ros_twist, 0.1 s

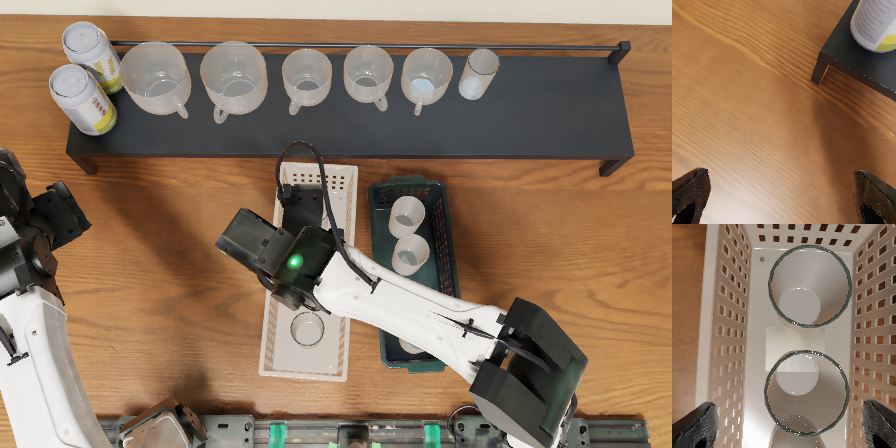R 278 79 117, 45 -1 -89, 1 -100 2, 70. L 288 426 218, 54 33 -77, 52 -85 0, 70. Camera 45 52 928, 31 -2 -95, 0 -100 3

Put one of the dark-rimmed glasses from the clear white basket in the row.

right_twist: {linear: {x: -0.006, y: -0.010, z: -0.004}, angular: {x: -0.02, y: -0.01, z: -0.02}}
right_gripper: {position: 0.071}
left_twist: {linear: {x: 0.000, y: 0.000, z: 0.000}, angular: {x: 0.00, y: 0.00, z: 0.00}}
left_gripper: {position: 0.070}
